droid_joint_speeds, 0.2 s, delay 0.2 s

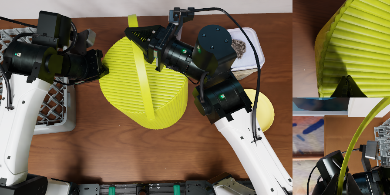R joints 25 80 81 -4 -36 88, 354 10 466, 51 86 -3, -1 -4 -100, 8. L joints -13 96 106 -76 29 -23, 341 91 313, 25 -53 -81, -1 -83 55, 0. Camera 66 -15 885, 32 -1 -95, -3 -100 0

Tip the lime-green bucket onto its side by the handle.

[0.14, 0.10, 0.23, -0.35, 0.18, -0.28, 1.00, 0.07, -0.07, -0.37, 0.32, 0.26, 0.20, 1.00]
